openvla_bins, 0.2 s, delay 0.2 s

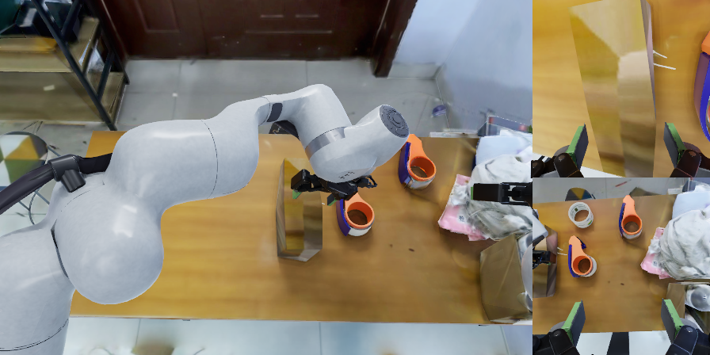R 405 27 630, -1 1 100, 100 4 1, 87. L 114 51 913, -31 43 85, 95 21 25, 88. Camera 954, 0 -47 -88

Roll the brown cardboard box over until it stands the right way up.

128 128 128 128 128 128 255 126 133 137 128 128 128 255
